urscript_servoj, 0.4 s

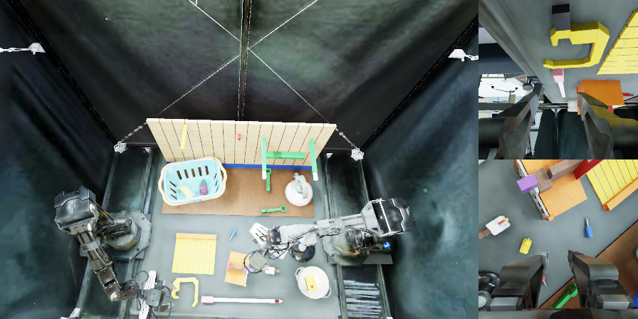R joints 7 -4 25 -3 50 -44, -38 -87 132, 0 31 -95, 59 77 25, 26. L joints -70 -7 51 -111 -47 64, -230 230 91, -7 -74 -66, 100 -9 0, 44. Camera -216 12 1228, 44 -1 -90, 2 -100 2
servoj([0.1224, -0.0659, 0.4327, -0.0477, 0.8721, -0.7712]) # right
rq_move(152) # right
servoj([-1.2240, -0.1284, 0.8916, -1.9385, -0.8224, 1.1127]) # left
rq_move(80) # left

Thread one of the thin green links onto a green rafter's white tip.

servoj([-0.1356, -0.0252, 0.4475, -0.0542, 0.8867, -1.2244]) # right
rq_move(147) # right
rq_move(78) # left
